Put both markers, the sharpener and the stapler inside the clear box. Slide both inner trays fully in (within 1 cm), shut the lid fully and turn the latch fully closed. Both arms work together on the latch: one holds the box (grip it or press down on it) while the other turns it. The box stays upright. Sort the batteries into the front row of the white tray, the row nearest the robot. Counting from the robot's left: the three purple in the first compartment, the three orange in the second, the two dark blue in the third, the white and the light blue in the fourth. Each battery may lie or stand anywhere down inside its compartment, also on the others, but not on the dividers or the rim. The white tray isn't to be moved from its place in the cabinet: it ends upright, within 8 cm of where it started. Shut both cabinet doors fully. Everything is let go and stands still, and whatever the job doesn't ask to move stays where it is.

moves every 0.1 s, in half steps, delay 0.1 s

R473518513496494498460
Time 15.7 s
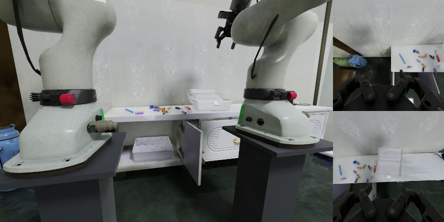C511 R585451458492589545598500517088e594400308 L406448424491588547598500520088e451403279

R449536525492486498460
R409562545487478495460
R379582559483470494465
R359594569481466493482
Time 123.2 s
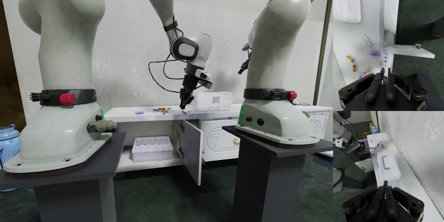C511 R625481485438578509513499599000e631387373 L524531437479596520535527410016e464387376

L564484598482438466500
L560502597481444468500
L558514593481448472500
L553528581481456476500
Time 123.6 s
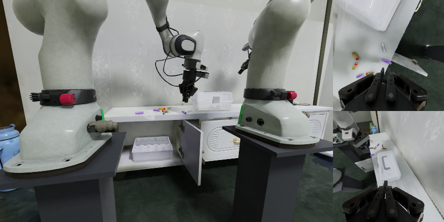C511 R625481485438578509513499599000e631387373 L529525450491599510564514424016e462389381

L549534570481462479500
L543544556483470485500
L536550543486476488500
L531542527488484494500
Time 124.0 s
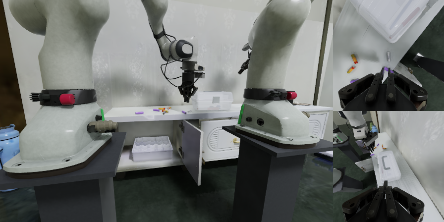C511 R625481485438578509513499599000e631387373 L533528459498600503575503434016e462394388

L528532516491488495500
L524520510493490496500
L521512507495492497500
L517510506495492497500
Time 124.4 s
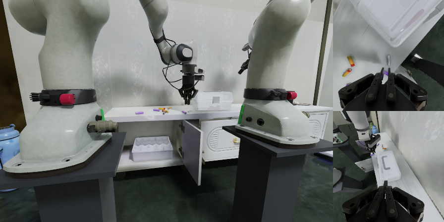C511 R625481485438578509513499599000e631387373 L534531460500600502576501435016e462397392

L515510506494492499500
L512512506496494500500
L507512504
L505510503
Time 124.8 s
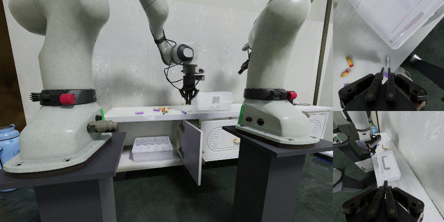C511 R625481485438578509513499599000e631387373 L536532461500600500578500437016e463398393

L500504500
hold
L496494498
L496494498
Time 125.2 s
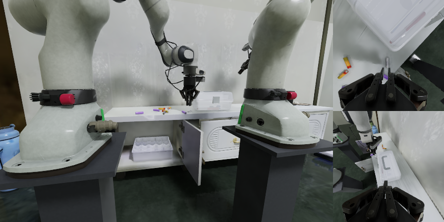C511 R625481485438578509513499599000e631387373 L537533461500600499578499438016e463400394

L496496498
L496496498
L496496498
L496496498
L496496498
L496496498
L497518496500498500510
L501542494500496500510
L501556494500496500508
L502566496
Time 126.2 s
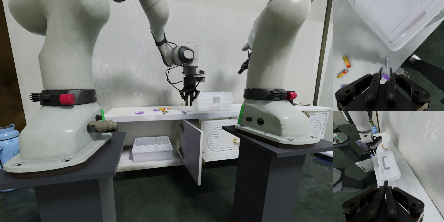C511 R625481485438578509513499599000e631387373 L536534460500600498579499439026e463401395

L505564503
L505556507
L505542512506502501500
L506528514506502501500
